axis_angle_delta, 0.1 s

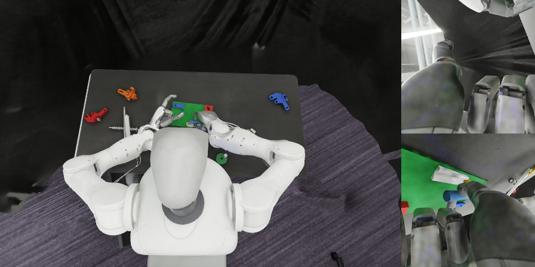R 423 -37 40, 6 47 -88, -99 11 -1, 12, tips -34 -89 192, -34 -107 192, -17 -77 100, 3 -78 93, 23 -84 83. L 461 38 148, 31 -95 -1, 92 30 -26, 96, tips -58 44 200, -61 158 197, -20 75 101, 1 77 96, 18 80 85. Camera -9 -42 1240, 30 -2 -95, -2 -100 1

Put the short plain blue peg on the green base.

right position: -0.1 0.2 0.0; rotation: 0.89 0.33 -0.31 0.1; gripper: 0.0; thumb: 0.0 0.0 0.0; index: 0.0 0.0 0.0
left position: -0.1 -0.1 -0.3; rotation: -0.35 -0.94 -0.03 0.1; thumb: 0.0 0.0 0.0; index: 0.0 0.0 0.0
